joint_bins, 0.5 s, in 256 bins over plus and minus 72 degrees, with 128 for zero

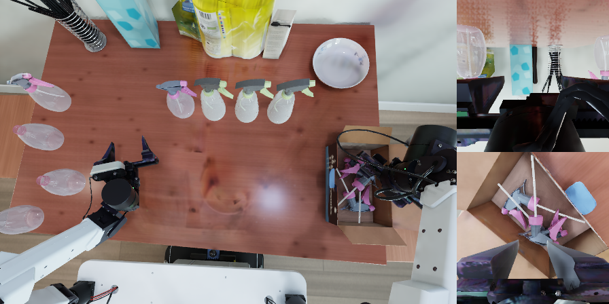R joints -25 116 105 -75 9 21, 357 -483 127, -2 -14 -99, 71 70 -11, 43. L joints -32 107 42 47 -44 -13, 435 184 107, 94 26 -24, -26 97 2, 87. Camera 310 -146 713, 18 7 -98, 6 -100 -6

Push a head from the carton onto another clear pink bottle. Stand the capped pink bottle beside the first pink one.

128 128 128 128 128 128 125 132 111 114 122 121 124 255
